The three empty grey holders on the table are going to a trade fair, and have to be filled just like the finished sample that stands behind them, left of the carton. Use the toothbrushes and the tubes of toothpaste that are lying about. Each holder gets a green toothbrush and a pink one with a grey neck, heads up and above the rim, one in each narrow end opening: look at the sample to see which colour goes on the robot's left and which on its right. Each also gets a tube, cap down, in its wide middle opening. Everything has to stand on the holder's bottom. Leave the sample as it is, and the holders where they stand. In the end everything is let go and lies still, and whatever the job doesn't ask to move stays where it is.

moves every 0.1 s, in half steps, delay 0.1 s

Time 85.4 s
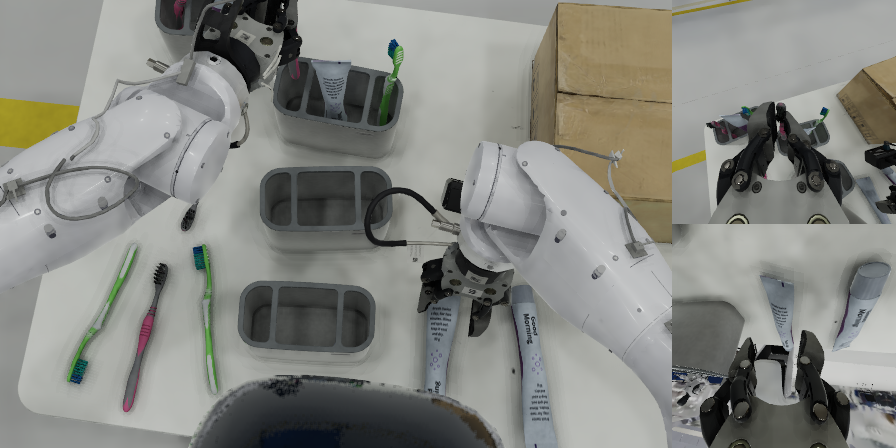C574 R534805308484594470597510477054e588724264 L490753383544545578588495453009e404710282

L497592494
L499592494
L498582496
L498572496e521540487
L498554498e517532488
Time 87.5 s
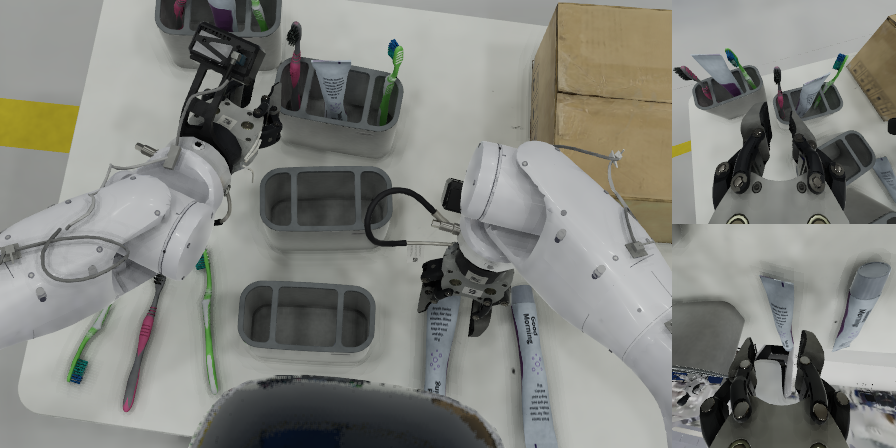C574 R534805308484594470597510477054e588724264 L481775363541557571589492455024e396715275

L467496434447498513500
L471498445447496513500e497472510
L474502451447494513506e512480519
L474508455445492515506
L475514459446490517508
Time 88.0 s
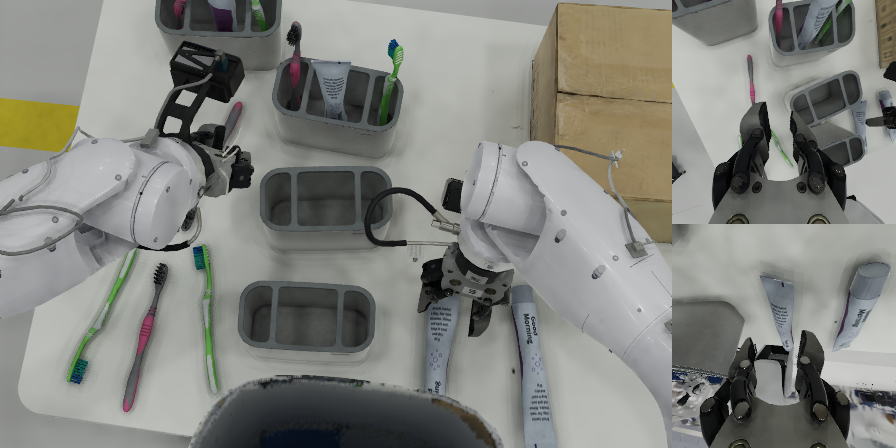C574 R534805308484594470597510477054e588724264 L473778345529590533592482466029e394708277

L475518463448488517505
L473528461448484517500
L473534461446482517500
L471546461447476515500
L469554464451470514500
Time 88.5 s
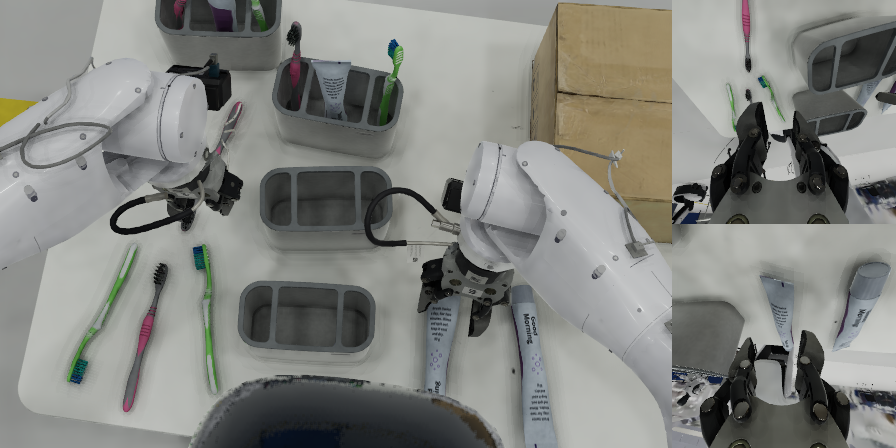C574 R534805308484594470597510477054e588724264 L466786333514598488598484489033e405707284

L470572468461464509500
L472586473468462504500
L477584481480472501500
L489574489490482499500e526526497
L497550494496492499500e520512501
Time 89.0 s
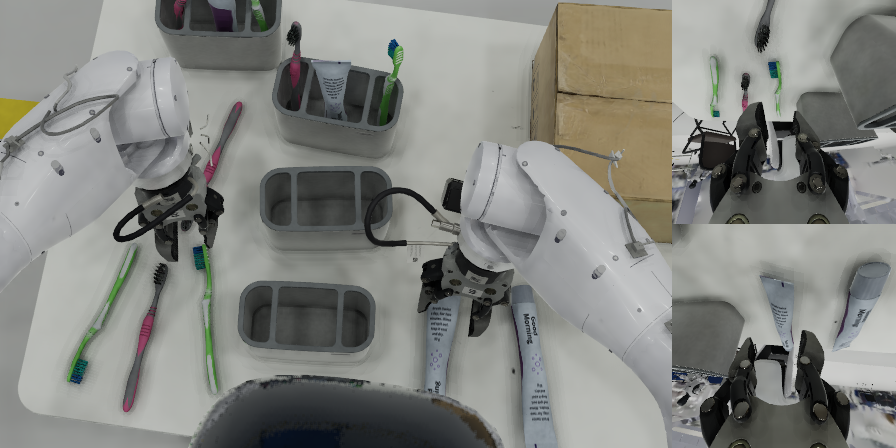C574 R534805308484594470597510477054e588724264 L461805328518593469597487518033e414714285

L492532497
L498514498
L500506498
hold
hold
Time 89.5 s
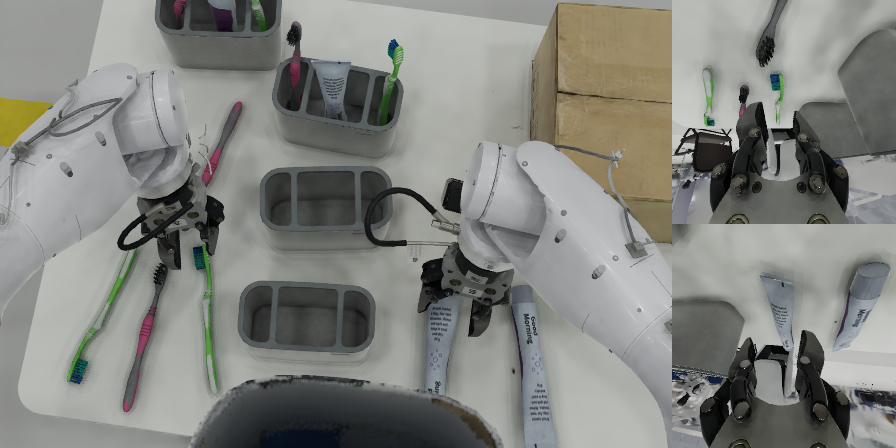C574 R534805308484594470597510477054e588724264 L460809328517593469598488519033e417716286

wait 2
L500508500
L500516500
L500530502500498500500
L498538502500496500500
L498538502
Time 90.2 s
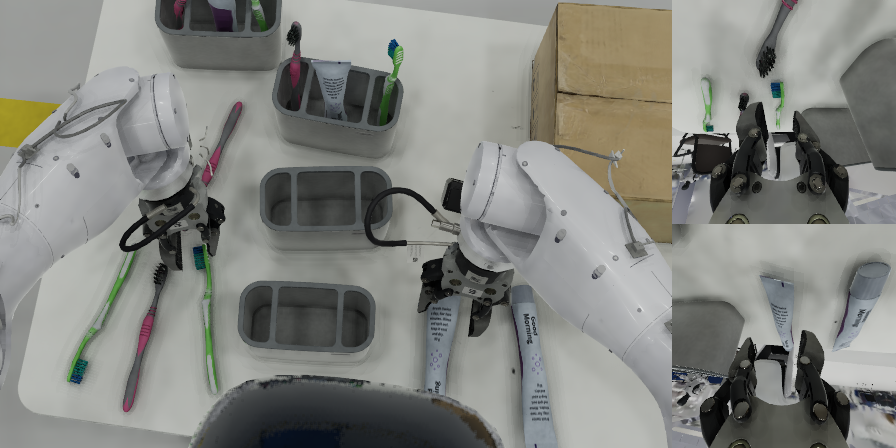C574 R534805308484594470597510477054e588724264 L460815328518593469597488519033e421717285

L498536502
L500528502
L500522498
L500512500500498500467
L500506500500498500467
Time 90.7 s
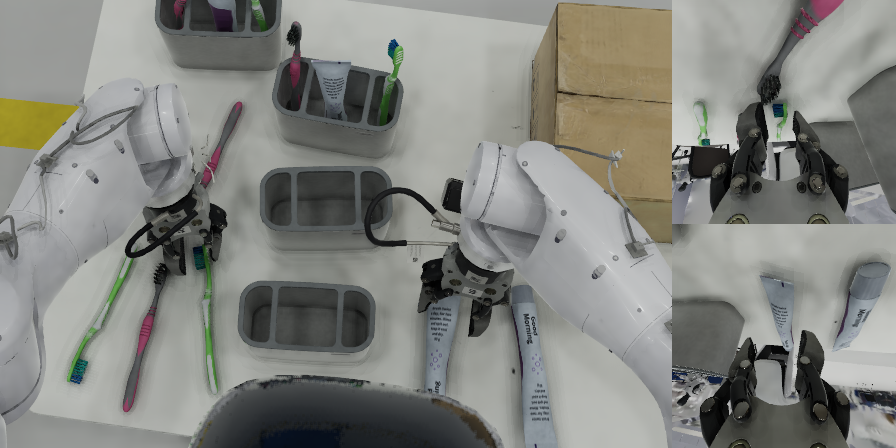C574 R534805308484594470597510477054e588724264 L460821328518593469597488520021e426721285

L500502500500500500479
L500500500500500500486
L500500500500500500486
L500500500500500500486
L500494500
L500486500
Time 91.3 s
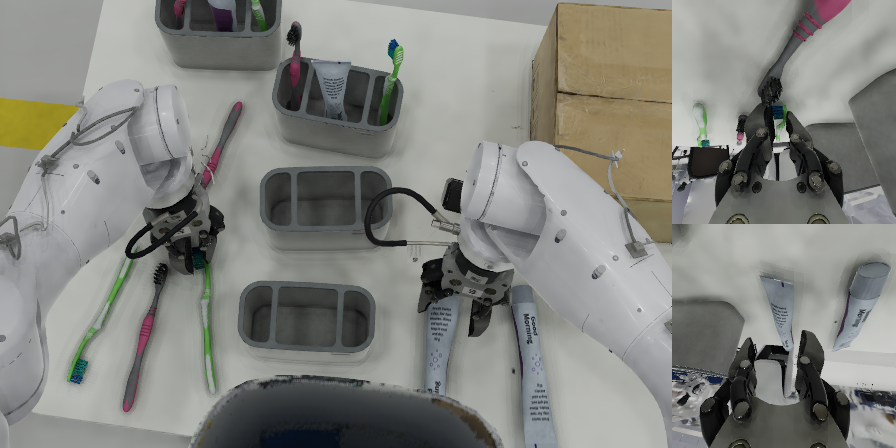C574 R534805308484594470597510477054e588724264 L460821328518593469597488520015e425720285

L498460502
L499438506
L500408512505506495490
L504388514509510493490
L510376517520522481490
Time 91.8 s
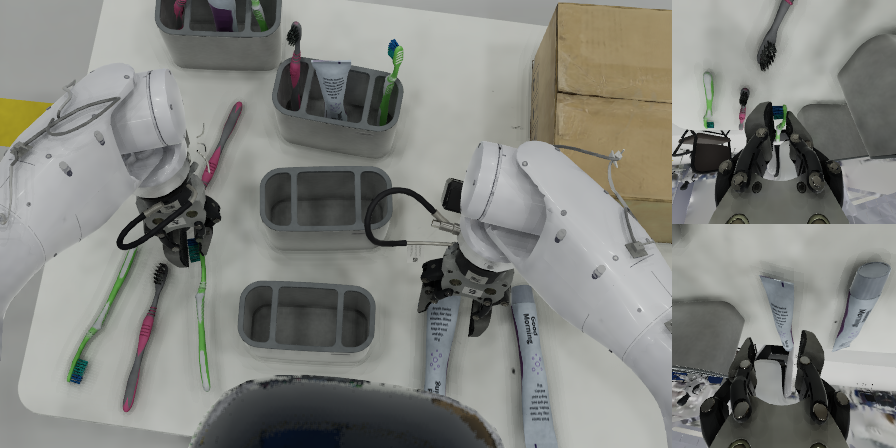C574 R534805308484594470597510477054e588724264 L460804329519593470597486518015e414713285

L515376520529532472490
L519386520534536469490
L525396519536538467490e434454476
L530408516536538465490e444466473
L530416516538536465490
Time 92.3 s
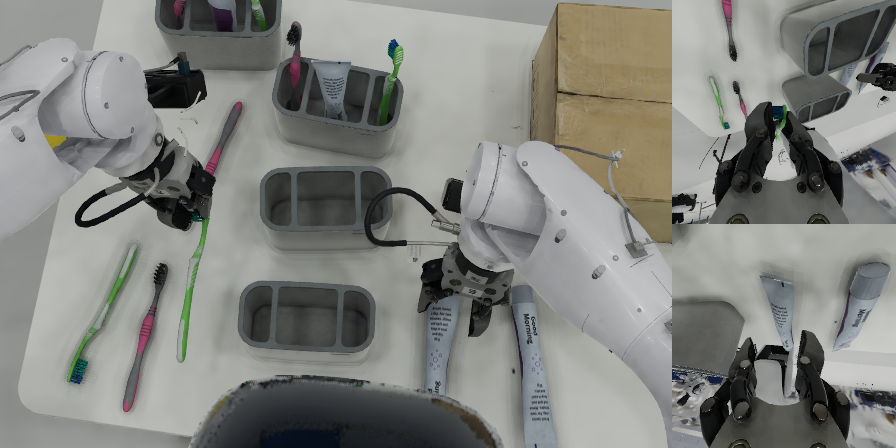C574 R534805308484594470597510477054e588724264 L467777334539591488589459478015e396703280

L536424516538534463490
L540430515538532463490
L544436515540530463490
L548440514540528465490
L554448515540528465490
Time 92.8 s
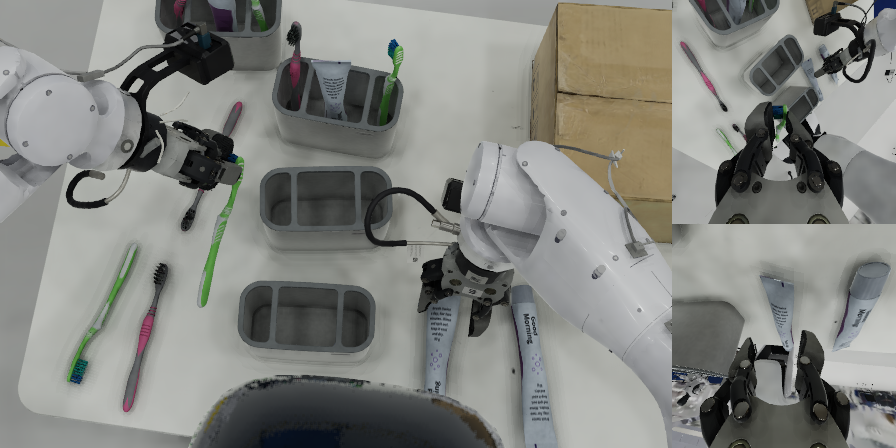C574 R534805308484594470597510477054e588724264 L479759339567574504560449438015e388702275

L561450517542526464490
L570458515544524466490
L580462514546522466490
L588474513542520468490e534546510
L589484517539516475490e544552517
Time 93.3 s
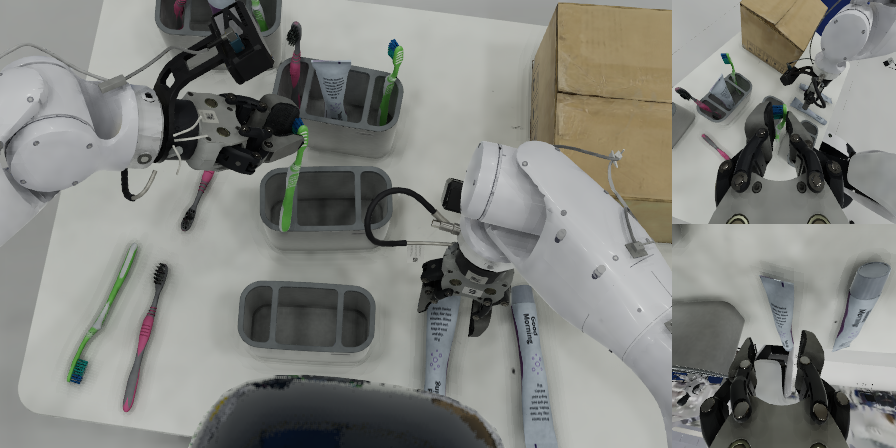C574 R534805308484594470597510477054e588724264 L498747344588547512529469409015e391707275

L583494516530510480490
L574502513520508485490
L547510508509504495490
L527514505
L508510503
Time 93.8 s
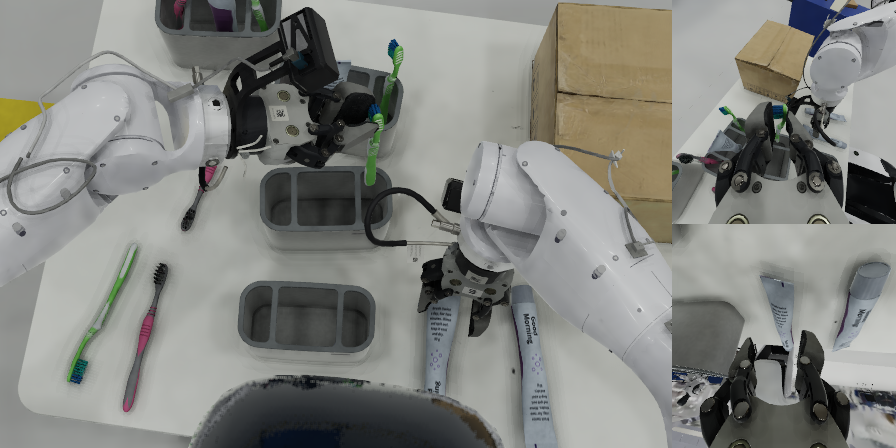C574 R534805308484594470597510477054e588724264 L513748347593535514521482404015e400714278

L502506502
hold
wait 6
L501516496
L503532492498500498490
L501560492
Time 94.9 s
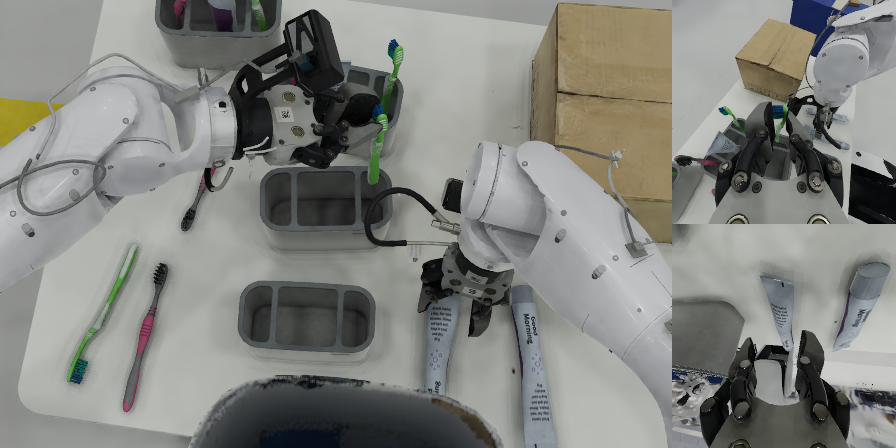C574 R534805308484594470597510477054e588724264 L514751346593535514521482404015e402716278

L498578498
L496588501
L496588501496498499490
L498580498
L500572498
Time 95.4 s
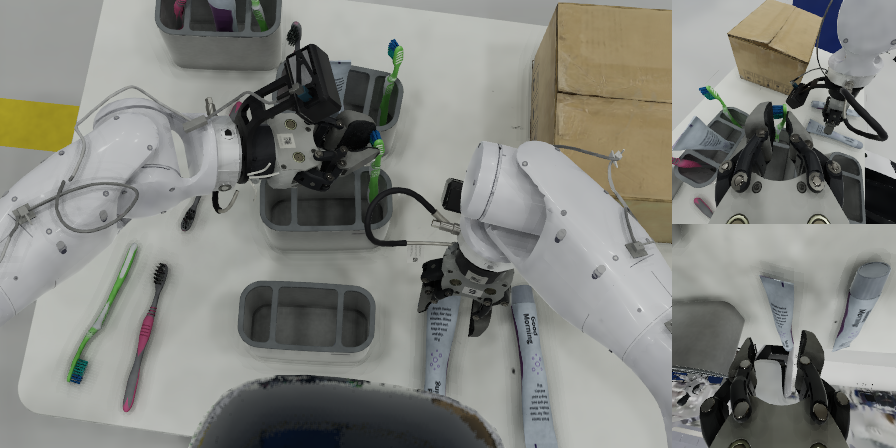C574 R534805308484594470597510477054e588724264 L514771347593534514521481404015e407722277

L500550498
L500536498
L500520500500500500516
L500512500500500500516
L500504500500500500513
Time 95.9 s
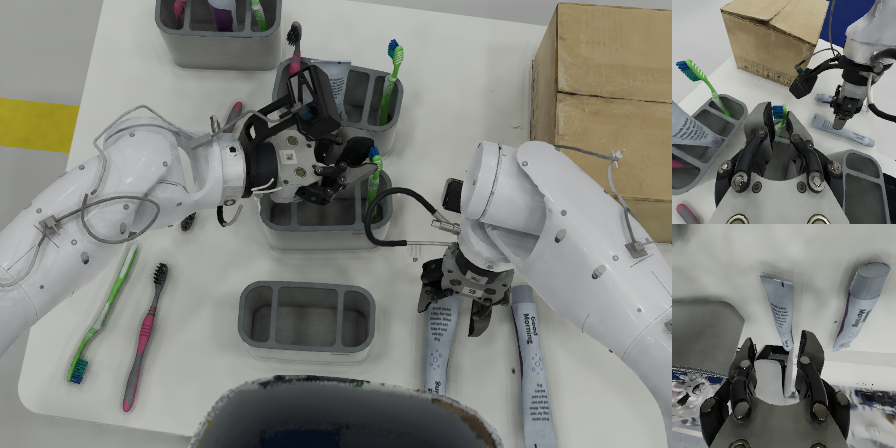C574 R534805308484594470597510477054e588724264 L514778347593534514521481404027e410726277

hold
hold
hold
L492494497
L483488496
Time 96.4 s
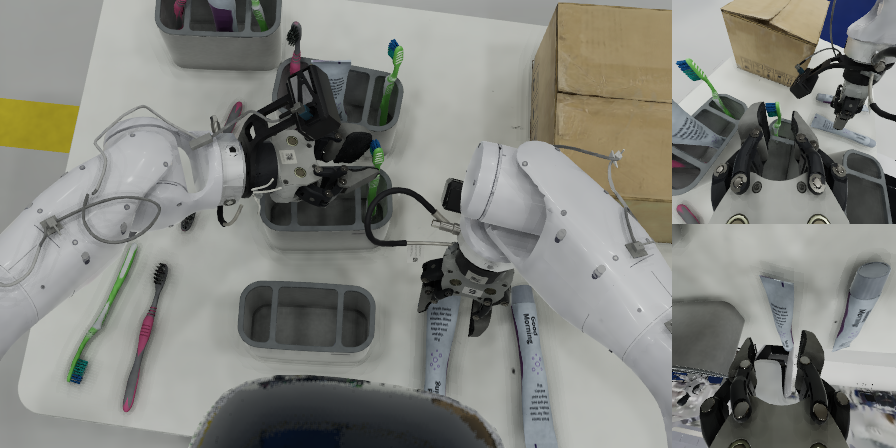C574 R534805308484594470597510477054e588724264 L513778346593534514521481404029e408725276

L459476491
L442464487
L413466483509506507500
L396470475518514514500
L405482480529524523500
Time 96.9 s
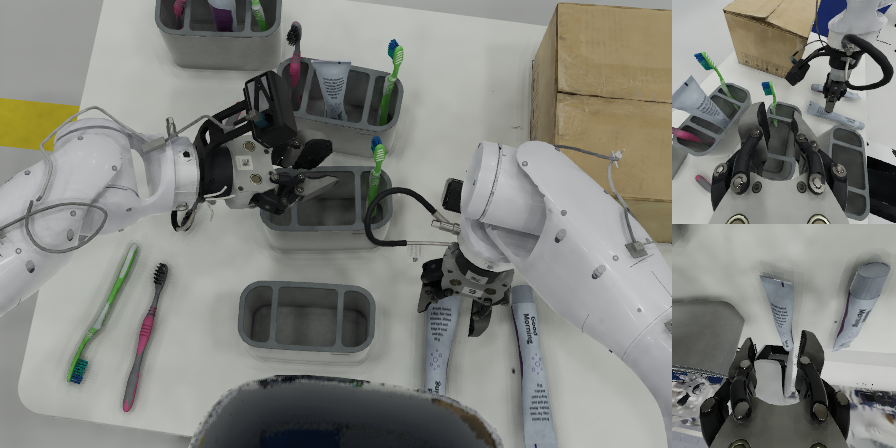C574 R534805308484594470597510477054e588724264 L497772341592538511517487402029e398720273

L421492484538532527500
L442500489540536529500
L447506495538536529500
L457506495538536529500
L457510497538536529500e494454515
